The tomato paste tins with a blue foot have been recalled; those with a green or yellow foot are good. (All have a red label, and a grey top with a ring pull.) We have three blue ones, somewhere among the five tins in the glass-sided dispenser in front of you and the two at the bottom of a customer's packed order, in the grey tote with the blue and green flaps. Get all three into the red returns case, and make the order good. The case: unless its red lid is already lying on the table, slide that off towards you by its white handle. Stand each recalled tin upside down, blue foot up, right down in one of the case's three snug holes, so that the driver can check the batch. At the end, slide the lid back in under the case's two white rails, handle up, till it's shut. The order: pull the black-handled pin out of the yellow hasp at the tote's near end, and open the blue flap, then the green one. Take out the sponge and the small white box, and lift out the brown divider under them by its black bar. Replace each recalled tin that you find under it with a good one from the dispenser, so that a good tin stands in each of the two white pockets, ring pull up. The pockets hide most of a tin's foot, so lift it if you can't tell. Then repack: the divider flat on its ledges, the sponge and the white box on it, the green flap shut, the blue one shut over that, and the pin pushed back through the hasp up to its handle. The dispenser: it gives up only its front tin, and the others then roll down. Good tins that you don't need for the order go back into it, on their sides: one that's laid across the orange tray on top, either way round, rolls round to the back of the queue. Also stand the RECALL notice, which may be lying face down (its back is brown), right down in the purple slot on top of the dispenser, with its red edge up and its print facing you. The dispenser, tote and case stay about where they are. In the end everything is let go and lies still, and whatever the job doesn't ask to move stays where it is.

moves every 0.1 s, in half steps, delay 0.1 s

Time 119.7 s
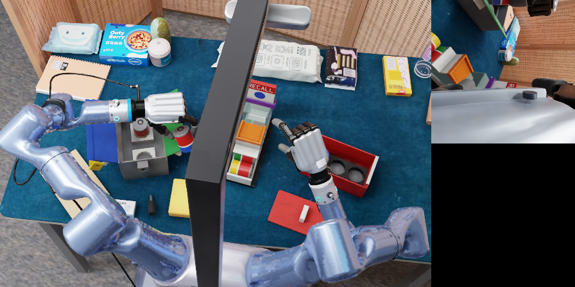C561 R540791418430539560476408532069e606783347 L477806428534585461594468512046e402738392

R525480487511508521500 L551474488484498484490
R525478487511508521500 L551476488482498484490
R530474484513510527500 L559474491477496481490
R525480487511508521500 L547478492484498486490
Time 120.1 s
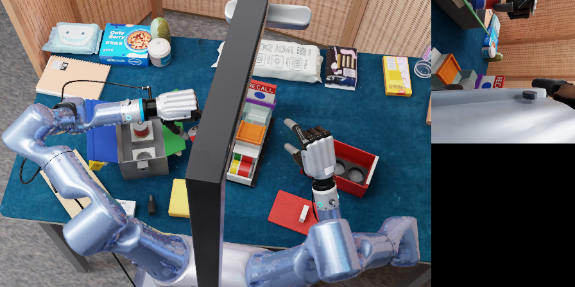C561 R545786415428522566493404526069e603789344 L487801426545574451589460520046e403740394

R525482487511508521500 L548480494482498486490
R530476484513510527500 L560474497475496481490
R523482487510508519500e478530468 L548480494482498484490
R511492495503504508500e490518469 L546480498482498484490
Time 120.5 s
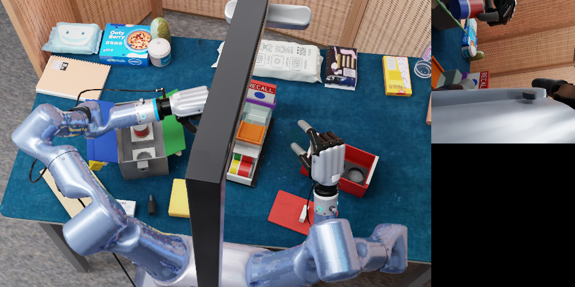C561 R550782412430505571510402518069e598795342 L498797424554561442584453528046e406745397

L559476505477496481490
L543482503484498486490
L543482505484498486490
L556478511477498481490
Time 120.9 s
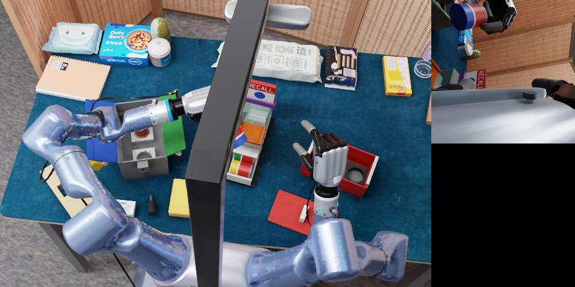C561 R551782412431504572512402517069e597797338 L507793425561546436578449537046e410750399

Re494508485 L543484505484500486490
Re494510483 L541484507484498486490
L556476511475496481490
L543484503484498486490
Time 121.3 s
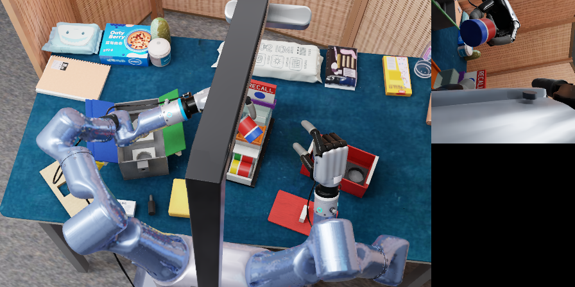C561 R551782411431504572512402517069e597798336 L517789426566529431571446545046e415756401

L535484506486498488490
L539482509484496486490
L543482505484498486490
L525490505491500491490
